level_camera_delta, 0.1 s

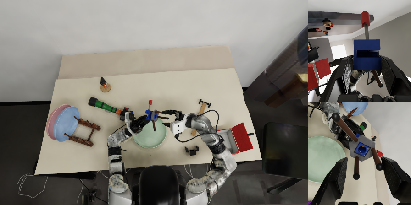R 59 785 295, -86 40 33, -6 -72 69, 52. L -22 831 314, 75 -53 40, -49 -85 -20, 41. Camera 1023, 1 90 43, 100 -1 0

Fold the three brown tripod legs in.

R503499501501501501501 L500500500500500500459
